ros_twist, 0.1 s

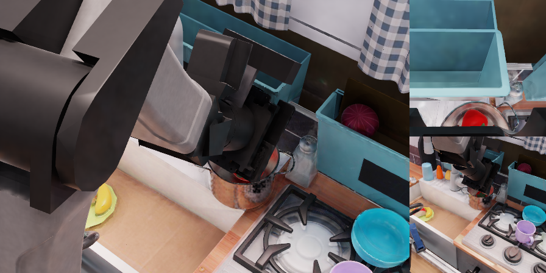R 419 81 44, 72 -1 -70, 0 -100 1, 48. Camera -1 -172 673, 51 39 -77, 60 -80 0

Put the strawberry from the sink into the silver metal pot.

twist: {linear: {x: 0.027, y: 0.006, z: 0.084}, angular: {x: 0.04, y: -0.20, z: 0.00}}
gripper: {position: 0.048}
